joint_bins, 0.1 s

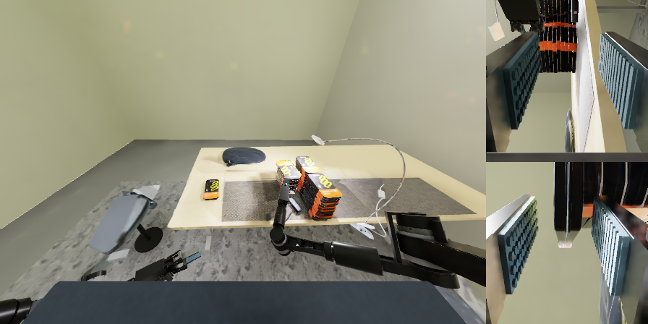R joints -48 76 -68 136 -84 26, 695 -251 163, 94 -34 0, 0 0 -100, 32. L joints 66 21 -84 152 66 -105, 354 204 42, 46 -89 -1, 0 0 -100, 35. Torso joints 253. Base. Camera 103 0 705, 81 0 -58, 0 -100 0

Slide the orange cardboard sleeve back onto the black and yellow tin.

126 128 126 127 126 128 103 128 128 128 128 128 128 120 128 128 128 128
